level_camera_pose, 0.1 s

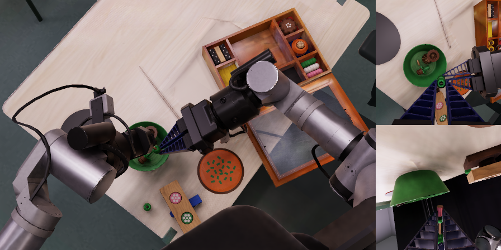R -57 1024 225, -78 49 -39, 32 -23 -92, 10. L -94 963 229, 29 88 38, 89 -40 23, 17. Camera 1105, 0 96 27, 100 0 0
R486756306422549461532477408010 L476741307529588538589460523017

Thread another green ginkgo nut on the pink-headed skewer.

R486756306422549460532477408000 L478743307529588538589460523000
